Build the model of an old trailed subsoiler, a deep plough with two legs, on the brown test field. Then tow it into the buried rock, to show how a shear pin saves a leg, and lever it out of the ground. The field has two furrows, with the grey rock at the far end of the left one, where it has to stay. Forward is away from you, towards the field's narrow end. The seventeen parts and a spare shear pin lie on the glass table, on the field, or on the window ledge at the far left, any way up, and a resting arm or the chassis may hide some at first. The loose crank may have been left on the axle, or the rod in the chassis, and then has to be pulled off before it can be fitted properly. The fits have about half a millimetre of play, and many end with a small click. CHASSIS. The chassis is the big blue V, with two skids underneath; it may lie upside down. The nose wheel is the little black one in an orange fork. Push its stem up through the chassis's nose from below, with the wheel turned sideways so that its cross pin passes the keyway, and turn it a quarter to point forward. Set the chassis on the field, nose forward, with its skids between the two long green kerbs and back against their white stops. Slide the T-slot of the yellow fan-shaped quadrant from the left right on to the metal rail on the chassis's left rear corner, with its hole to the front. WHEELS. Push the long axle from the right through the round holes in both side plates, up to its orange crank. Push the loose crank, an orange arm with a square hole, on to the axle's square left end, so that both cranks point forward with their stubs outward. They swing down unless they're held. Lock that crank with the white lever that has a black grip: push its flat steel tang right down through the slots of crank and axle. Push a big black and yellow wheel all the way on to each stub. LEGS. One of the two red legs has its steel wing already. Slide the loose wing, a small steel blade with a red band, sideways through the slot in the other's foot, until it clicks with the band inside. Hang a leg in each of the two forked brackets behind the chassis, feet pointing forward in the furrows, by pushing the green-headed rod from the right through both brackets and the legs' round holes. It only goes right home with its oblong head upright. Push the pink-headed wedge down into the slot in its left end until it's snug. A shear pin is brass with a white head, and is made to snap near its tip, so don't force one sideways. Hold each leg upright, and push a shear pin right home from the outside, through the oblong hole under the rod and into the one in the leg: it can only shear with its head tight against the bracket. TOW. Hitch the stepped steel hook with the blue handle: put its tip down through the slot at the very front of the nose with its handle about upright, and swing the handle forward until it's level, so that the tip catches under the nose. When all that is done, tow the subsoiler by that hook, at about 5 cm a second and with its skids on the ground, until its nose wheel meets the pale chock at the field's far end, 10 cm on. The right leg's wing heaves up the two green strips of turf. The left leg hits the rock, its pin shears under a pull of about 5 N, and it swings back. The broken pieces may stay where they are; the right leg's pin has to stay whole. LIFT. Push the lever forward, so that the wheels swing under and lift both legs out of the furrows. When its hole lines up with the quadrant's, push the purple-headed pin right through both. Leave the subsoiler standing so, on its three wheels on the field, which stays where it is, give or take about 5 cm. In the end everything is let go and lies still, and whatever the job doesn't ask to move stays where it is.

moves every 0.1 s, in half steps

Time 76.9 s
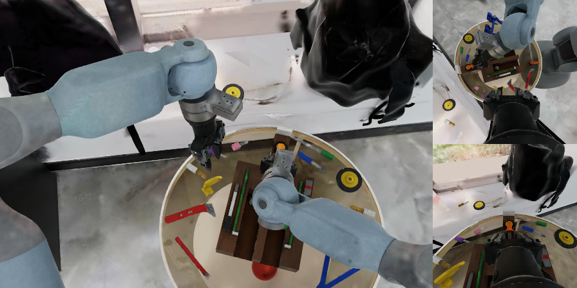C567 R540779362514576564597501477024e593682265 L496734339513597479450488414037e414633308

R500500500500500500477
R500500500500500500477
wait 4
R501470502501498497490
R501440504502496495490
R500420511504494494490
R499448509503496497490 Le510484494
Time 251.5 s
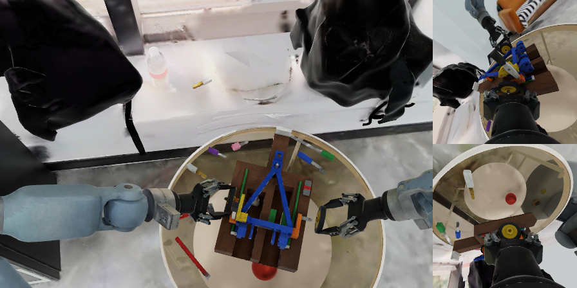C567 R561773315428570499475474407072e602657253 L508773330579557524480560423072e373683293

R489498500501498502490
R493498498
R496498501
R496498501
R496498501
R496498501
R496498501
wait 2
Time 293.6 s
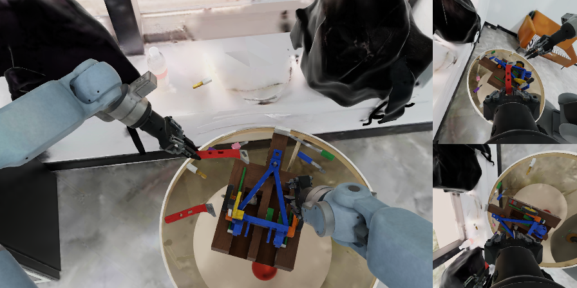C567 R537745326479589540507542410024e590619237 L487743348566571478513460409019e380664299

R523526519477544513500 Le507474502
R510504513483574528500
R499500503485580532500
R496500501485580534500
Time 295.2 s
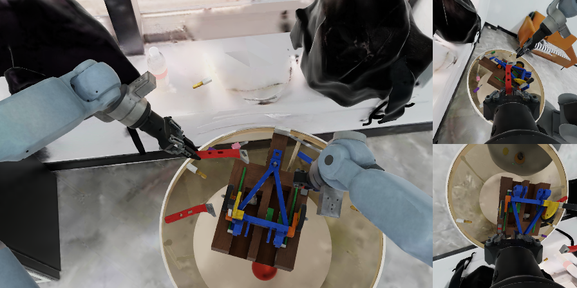C567 R548757334491598518402488516024e588632253 L487743348566571478513460409019e384654300

R526528511483510494500
R525530516484510493500
R516516513492506495500
R514514509494504496500e506528515 Le510484503
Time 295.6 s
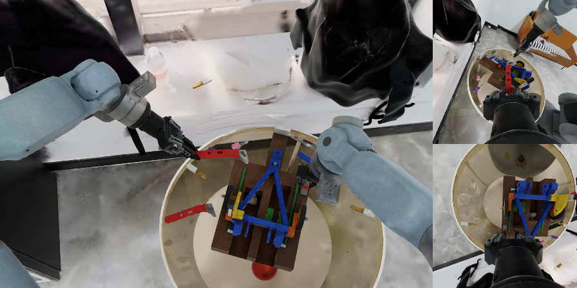C567 R552761336496599509403494522024e584635259 L487743348566572478513460409019e385652300

R514516508492504497500e508534516 Le512480504
R508516505491504499500
R506510509493504498500
R507510506495504498500
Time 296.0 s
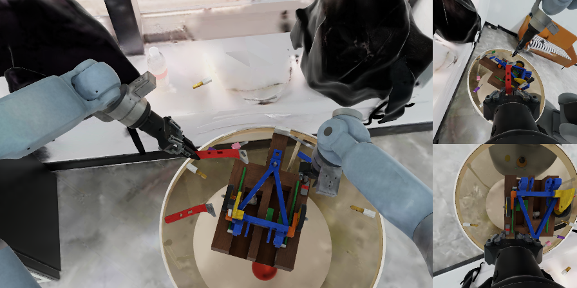C567 R554764337498600504403497525024e584640262 L487743348566572478513460409019e386650300

R508510503495502498500e510528509
R507510502495502498500e514534508 Le511484502
R502510506496504500500 Le514482503
R501506504
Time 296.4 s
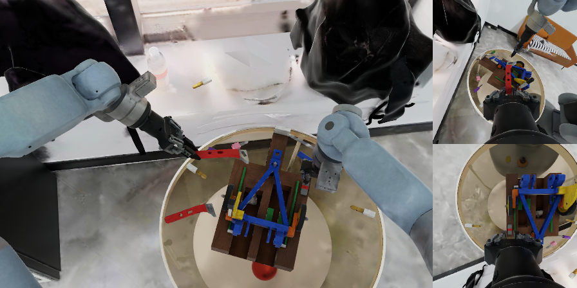C567 R556766338500600501404499527024e585644264 L487743348566572478513460409019e387648300

R499504503
Re507512502
Re507512502
hold
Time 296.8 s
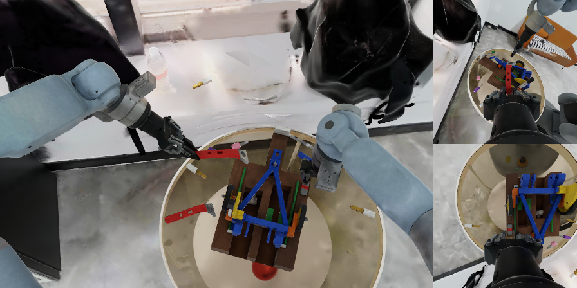C567 R556766338500600501404500528024e585646264 L487743348566572478513460409019e388648300

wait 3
R500504500
R499510498
R497512499
R496512500e511524502
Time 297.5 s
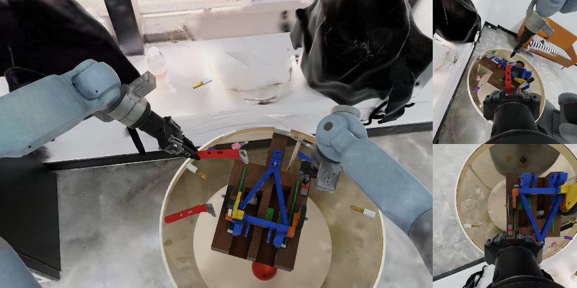C567 R556768338500600501404500527024e586647264 L487743348566572478513460409019e388648300

R496514500e515528500
R496514500
R496512500
R497512499
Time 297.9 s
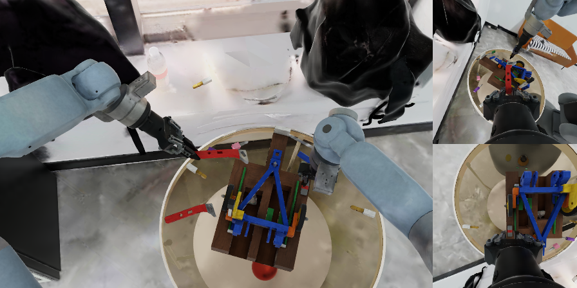C567 R556771338500600501404500527024e588651264 L487743348566572478513460409019e388648300

R496512500
R496512500e510524503
R496514500e511528502
R496514500
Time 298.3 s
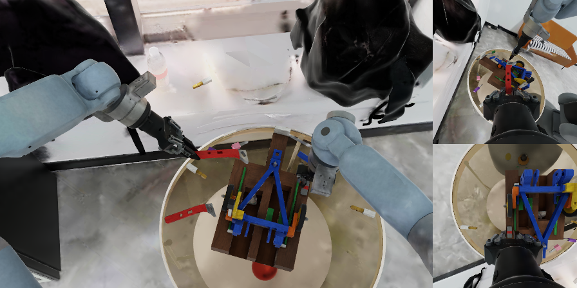C567 R555773337500600501404500527024e589654265 L487743348566572478513460409019e388648300

R497512499500498500500
R498512501
R496512500
R496512500
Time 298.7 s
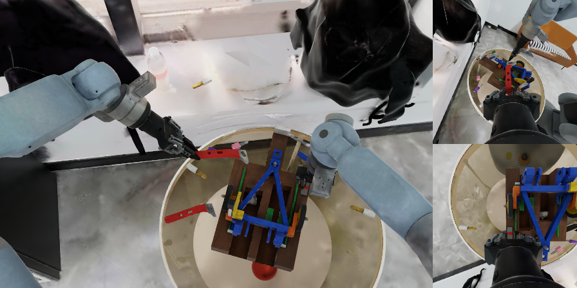C567 R555776337500600501404500527024e589656265 L487743348566572478513460409019e388648300

R496512500e505522502
R496508500e507520502
R496510500
R499510503
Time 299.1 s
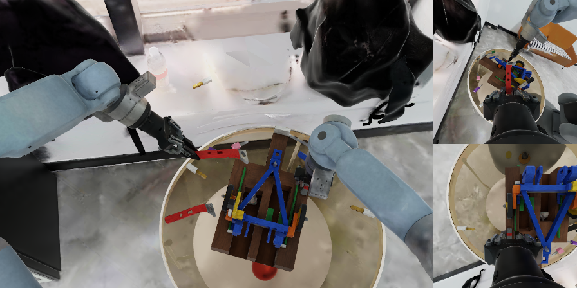C567 R555778337500600501404500526024e590659265 L487743348566572478513460409019e388648300

R500512500
R498512501
R498514501
R498510501
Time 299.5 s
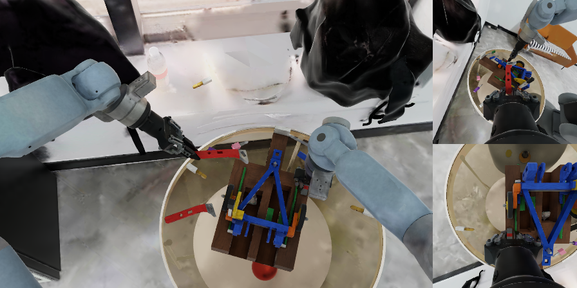C567 R555780337500600501404500526024e590660266 L487743348566572478513460409019e388648300

hold
hold
hold
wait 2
R500500500500500500476
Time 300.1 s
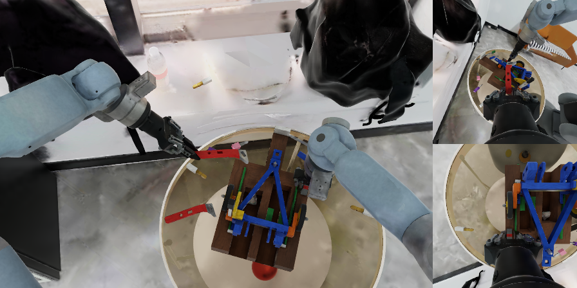C567 R554780338500600501404500526021e590660266 L487743348566572478513460409019e387647300

R500500500500500500476
R500500500500500500483
R500500500500500500483
R500500500500500500483
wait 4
R503470492499502503490 L508488493509502496490
R509442486500504504490 L517476483518504491490
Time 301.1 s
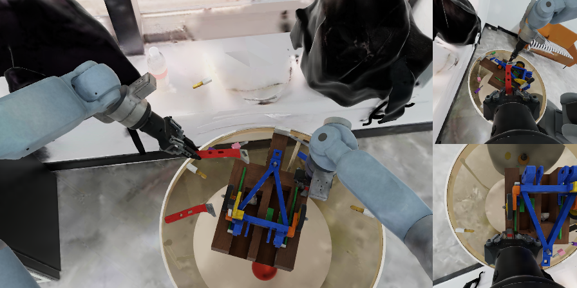C567 R555777336499600500404499528018e591659264 L488742347567572481512464407019e386648299

R515426488501504504490 L521470477520506490490
R518436476499504509490 L520474475520506490490
R524446463499506513490 L521476477522506489490
R533450457500510515490 L520478475521504488490
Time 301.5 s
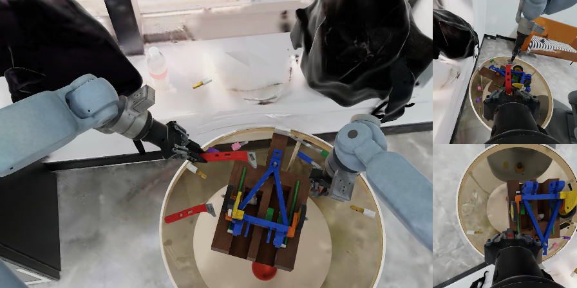C567 R560765331492600500406492532018e598652255 L492736344572569490506479402019e379649293

R515468473501504508490 L512488482512502493490
R512468472500506511490 L512492482512504493490
R511458457498510518490 L517490483518504491490
R526448456501512519490 L518490476520504490490
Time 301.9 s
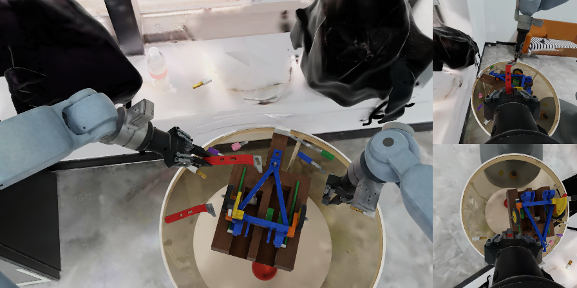C567 R564757323482598501409483539018e606649244 L495734341575566496503491400019e373653288

R507448452500512522490 L521492472523506489490
R489448449499514526490 L525492471525508486490
R487462462500510522490e538534438 L520494475517506489490
R485462463500510522490e532530440 L520496475520504490490e477538479
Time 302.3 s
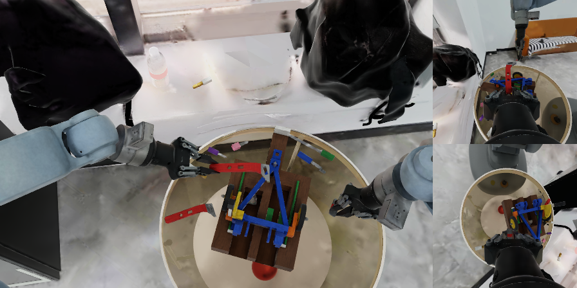C567 R563747314466594503417469547018e616654228 L500733336580559504499507400019e369658284

R474454456500514528490 L524496473527506487490e475544475
R485468467498512518490 L520498473517506489490
R483464468500512517490 L518498476516504492490
R476456456499514526490e521524427 L523498476525504488490
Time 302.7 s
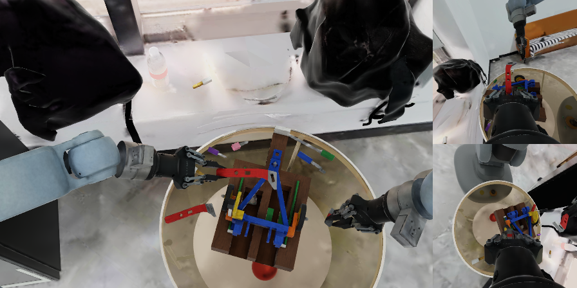C567 R559740307452587506429457555018e620657217 L504731333585552511497525403019e365664281

R489466466501510519490e518526441 L519500471517506489490
R482468466501510519490 L517504472516506492490
R474456456499514526490 L521500477525504488490
R485466467499512520490 L516502475516504492490
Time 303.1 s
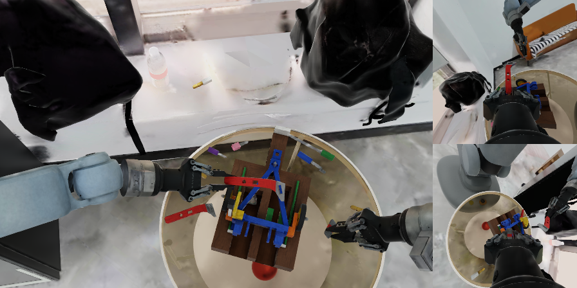C567 R556732299439579511442446562018e623662203 L508731328589543515496540408019e364667279

R475468469499512520490 L518506474516504492490
R461462461499516526490 L525502475527506487490
R476474471500510517490e504530449 L517510472516506492490
R460482479500508515490e502528467 L514512475512504493490e506506510
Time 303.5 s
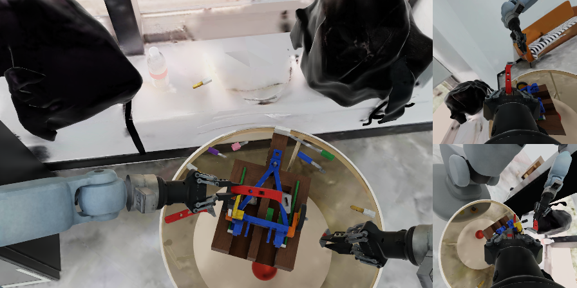C567 R551726294430569517456440567018e624666193 L512731324592534518497554416019e365667281

R437480482500512522490 L517508478520504490490e512504519
R439484476500510522490 L518510474518506491490
R446494487498508518490 L518516476519506493490
R452502499500508515490 L517520478519504493490
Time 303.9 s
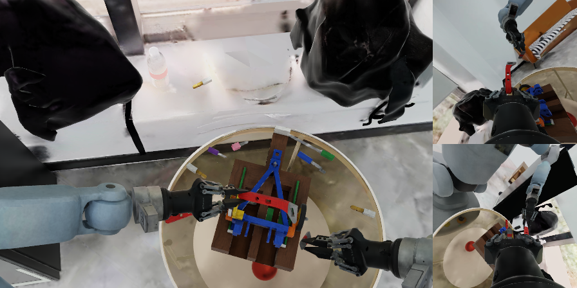C567 R540724292423559523471434570018e624669188 L516732320595524519499567425019e369667287

R459506499499508513490 L514524480512504493490
R469504497498506511490 L509520486509504494490
R484502498 L507518491511502496490
R497502497 L509516490511502496490
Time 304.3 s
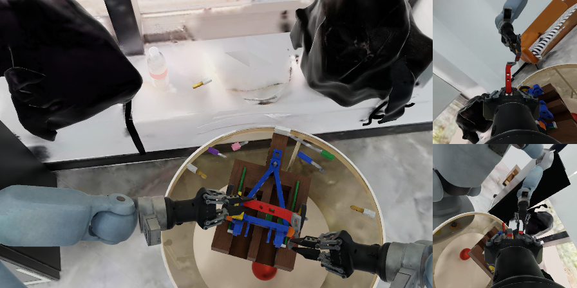C567 R535725292420554526478433571018e624670188 L518735316597517519500573431019e374667293

L507516491509502496490
L506514493508502499490
L505514496506500500490
L505510496507500497490
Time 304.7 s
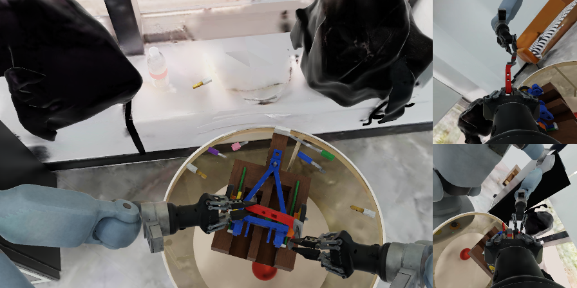C567 R535725292420554526478433571018e624670187 L520736315597514519501577436019e377668297

L506512493507502497490
L505512496506502498490
L502508499e501510502
L499504503e497508497
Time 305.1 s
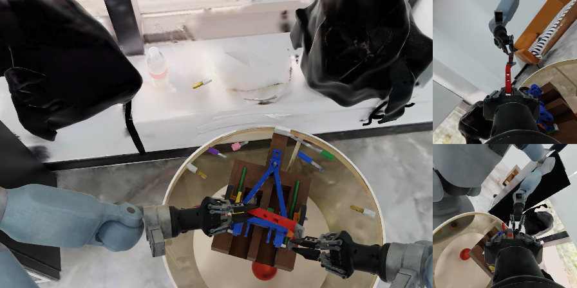C567 R535725292420554526478433571018e624670187 L521738313598512518502578438019e379669299

L497502503
L497502503
L497502503
L497502503
L499502503
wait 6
R499502503500498500490
R499504503
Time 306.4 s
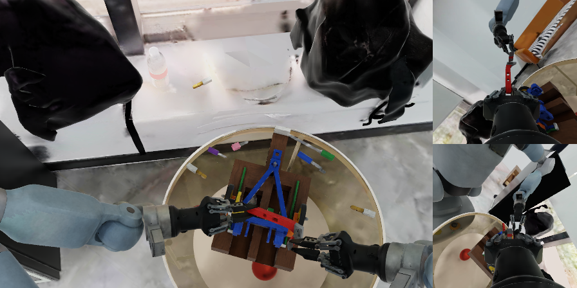C567 R535725292420554525477433571018e624670188 L521738314598512518502578438019e379670299

R502504506
R505504507
R505506507
R505506507
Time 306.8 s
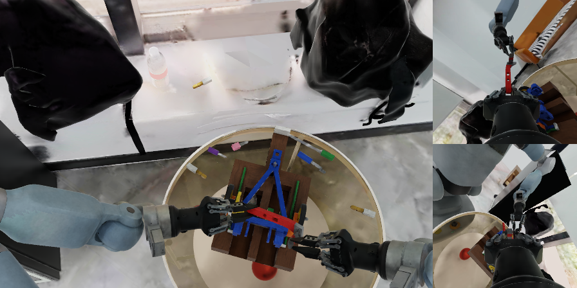C567 R535726293420554525477433571018e624670189 L521738314598512518502579438019e379670299

R505504507
R504504505
R504504505
R504504505
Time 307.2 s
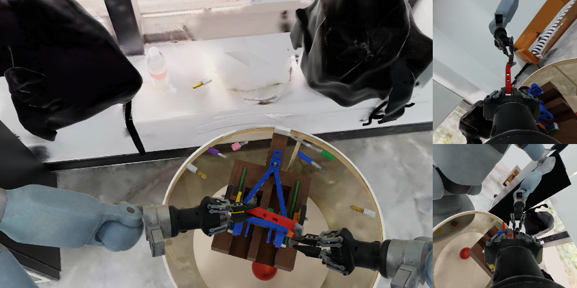C567 R536726294420554525477433571018e624670190 L521738314598512518502579438019e379670299

R505504507
R505506507
R505506507e502512510
R507506508e501514508
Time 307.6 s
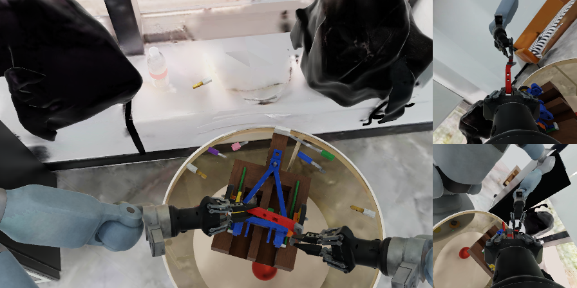C567 R536727295419554525477433571018e624671191 L521738314598512518502579438019e379670299

R508508510
R510508509
R510508509
R511510511
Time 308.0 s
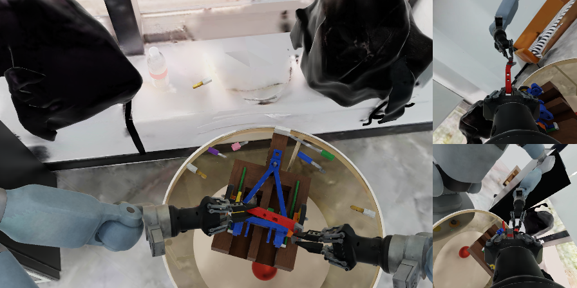C567 R537728296419554525477433571018e625672192 L521738314598512518502579438019e379670299

R511508511
R507506508
R506504504
R505504502
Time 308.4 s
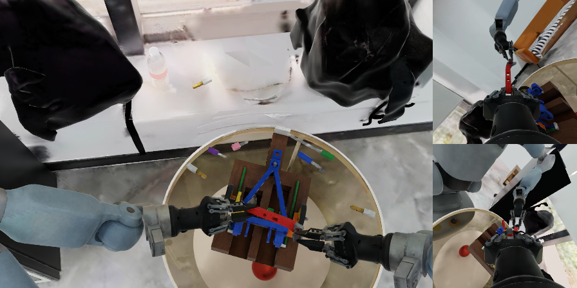C567 R538729297419554525477433571018e625672193 L521738314598512518502579438019e379670299

R503504503
R503504503
R503504503
R503504503
R503502501
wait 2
R503502501
R503502503
R504504505
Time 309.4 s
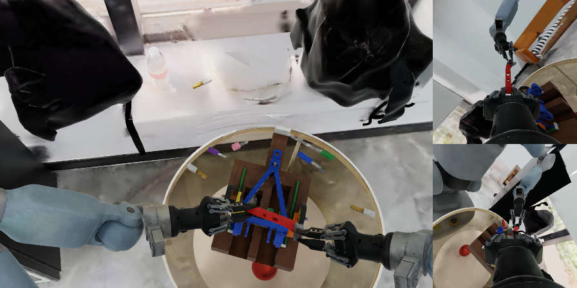C567 R539729298420554525477433571018e625672193 L521738314598512518502579438019e379670299

R504504505
R503504503
R503502503
hold
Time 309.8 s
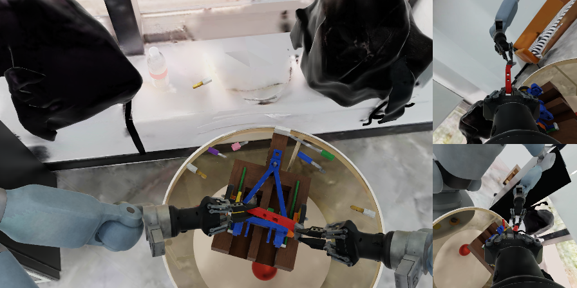C567 R539730298420554525477433571018e625672193 L521738314598512518502579438019e379670299

hold
hold
hold
R500500500
R499498498
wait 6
R497500499
R496498500
R496498500
R495498498
